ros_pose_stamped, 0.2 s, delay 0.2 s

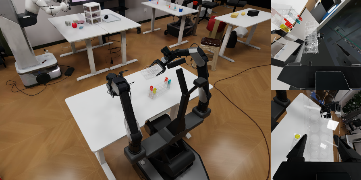R 338 -76 243, 7 91 -42, 86 16 48, 81. L 398 114 221, 8 -100 2, 72 8 69, 94. Camera -539 693 995, 64 -43 -64, -56 -83 0
right_pose: {position: {x: 0.3377, y: -0.0758, z: 0.2431}, orientation: {x: -0.434, y: -0.721, z: -0.482, w: 0.244}}
right_gripper: {position: 0.0810}
left_pose: {position: {x: 0.3983, y: 0.1135, z: 0.2210}, orientation: {x: 0.630, y: 0.302, z: -0.255, w: 0.668}}
left_gripper: {position: 0.0942}

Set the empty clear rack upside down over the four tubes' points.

right_pose: {position: {x: 0.3088, y: -0.1187, z: 0.2331}, orientation: {x: -0.531, y: -0.730, z: -0.355, w: 0.242}}
right_gripper: {position: 0.0407}
left_pose: {position: {x: 0.3976, y: 0.1136, z: 0.2207}, orientation: {x: 0.630, y: 0.302, z: -0.255, w: 0.668}}
left_gripper: {position: 0.0946}
